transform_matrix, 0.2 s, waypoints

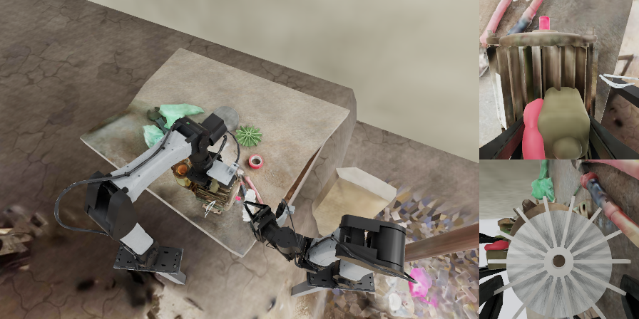R 156 -5 84, 66 71 -24, -18 -17 -97, 95. L 222 123 159, -9 -19 -98, -94 35 2, 46. Camera -136 15 966, 48 3 -88, 9 -100 1
right matrix: 0.732 -0.177 0.658 0.156 -0.681 -0.166 0.713 -0.005 -0.017 -0.970 -0.242 0.084; gripper: 0.095
left matrix: -0.335 -0.938 -0.092 0.222 -0.919 0.346 -0.186 0.123 0.206 0.022 -0.978 0.159; gripper: 0.046

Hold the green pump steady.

right matrix: 0.567 -0.297 0.768 0.163 -0.795 0.047 0.605 -0.008 -0.215 -0.954 -0.210 0.080; gripper: 0.089
left matrix: -0.335 -0.938 -0.092 0.222 -0.919 0.346 -0.187 0.123 0.207 0.022 -0.978 0.158; gripper: 0.039
